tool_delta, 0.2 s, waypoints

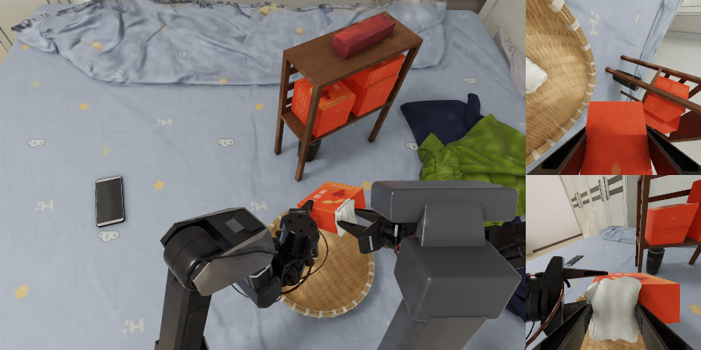R 197 641 301, -58 57 58, 77 15 62, 42. L 128 692 333, 38 43 82, -27 -80 54, 49. Camera 876, 2 85 53, 100 -2 0

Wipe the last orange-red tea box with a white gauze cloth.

R498479500502499500458 L500500500500500500457
